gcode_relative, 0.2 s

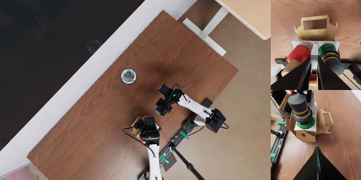R 255 -104 168, -1 76 -65, 100 0 -2, 0. L 230 38 210, 4 3 -100, -2 -100 -3, 13. Camera 358 -5 1345, 10 -9 -99, -75 -66 -1

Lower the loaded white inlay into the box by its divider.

T2 G91 G1 X-4.6 Y0.1 Z-0.3 A0.0 B0.0 C0.0 S0.0
